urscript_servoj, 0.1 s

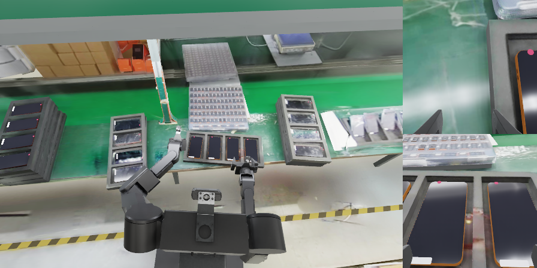R joints 4 4 0 -106 -4 -1 32, 445 -216 83, 94 1 -35, 1 -100 0, 99. L joints 35 -23 -48 87 36 39 -59, 544 165 68, 62 -3 -78, -4 -100 1, 42. Camera -91 17 1198, 53 1 -85, 6 -100 2
servoj([0.0737, 0.0731, -0.0020, -1.8441, -0.0706, -0.0203, 0.5632]) # right
rq_move(3) # right
servoj([0.6026, -0.3998, -0.8336, 1.5197, 0.6233, 0.6744, -1.0247]) # left
rq_move(149) # left

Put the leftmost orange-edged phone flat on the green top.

rq_move(1) # right
servoj([0.6344, -0.3336, -0.8912, 1.5161, 0.5620, 0.7288, -1.0835]) # left
rq_move(46) # left
